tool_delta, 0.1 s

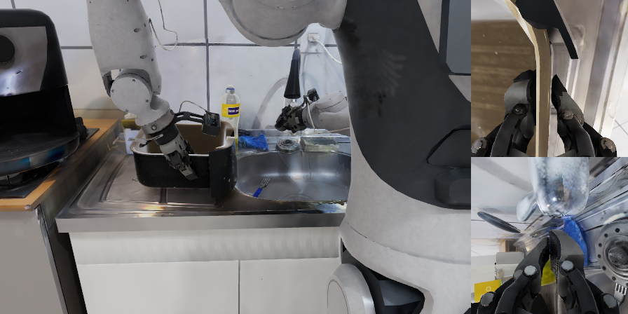R 147 347 1108, -53 34 78, 47 88 -7, 0. L -103 363 738, 42 89 18, 9 16 -98, 4. Camera 431, 0 40 92, 100 0 0

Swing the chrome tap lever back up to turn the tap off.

R506498509500500500500 L494502505500500499496
